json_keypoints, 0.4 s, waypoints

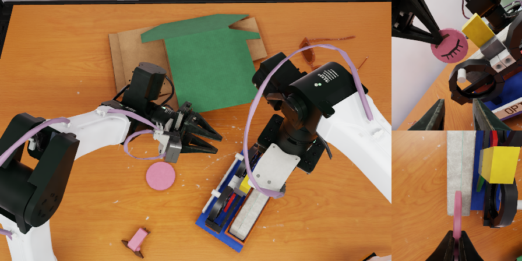R 222 -152 170, -6 4 -100, 55 84 0, 6. L 276 -30 127, -39 -92 -8, -61 33 -72, 26. Camera -7 -6 850, 40 2 -92, 0 -100 -2
{"right": {"points": [229.3, -157.5, 289.4, 214.9, -163.1, 169.7, 229.1, -141.5, 169.7]}, "left": {"points": [323.3, 80.0, 136.5, 262.1, -22.3, 110.2, 289.9, -37.3, 143.3]}}

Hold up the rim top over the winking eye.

{"right": {"points": [229.9, -157.2, 289.3, 216.5, -160.6, 169.7, 227.5, -143.9, 169.7]}, "left": {"points": [321.6, 80.3, 130.8, 258.4, -21.2, 105.8, 286.9, -36.6, 138.0]}}
